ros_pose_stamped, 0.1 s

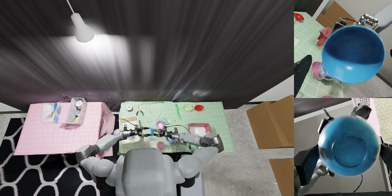R 307 -49 235, 17 98 0, -26 5 -96, 79. L 312 -43 235, 4 -100 -6, -71 -7 70, 100. Camera 64 -20 1560, 41 0 -91, -3 -100 -1
right_pose: {position: {x: 0.3072, y: -0.0488, z: 0.2353}, orientation: {x: -0.689, y: 0.155, z: 0.034, w: 0.708}}
right_gripper: {position: 0.0790}
left_pose: {position: {x: 0.3121, y: -0.0434, z: 0.2349}, orientation: {x: 0.676, y: -0.266, z: 0.278, w: 0.629}}
left_gripper: {position: 0.0997}

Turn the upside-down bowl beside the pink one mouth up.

right_pose: {position: {x: 0.3071, y: -0.0485, z: 0.2356}, orientation: {x: -0.689, y: 0.155, z: 0.034, w: 0.707}}
right_gripper: {position: 0.0599}
left_pose: {position: {x: 0.3099, y: -0.0536, z: 0.2347}, orientation: {x: 0.675, y: -0.268, z: 0.276, w: 0.630}}
left_gripper: {position: 0.0964}
